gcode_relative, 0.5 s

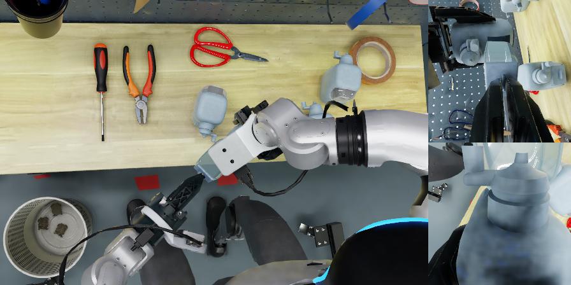R 231 7 153, -1 0 -100, 81 59 -1, 60. L 159 95 149, 71 -70 -13, -10 8 -99, 4. Camera 148 202 876, 10 -18 -98, 0 -98 18

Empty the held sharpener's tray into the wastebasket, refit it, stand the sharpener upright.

T1 G91 G1 X0.0 Y0.0 Z0.0 A0.0 B0.0 C0.0 S19.7
T2 G91 G1 X2.8 Y-9.3 Z3.2 A1.1 B0.9 C0.0 S0.0
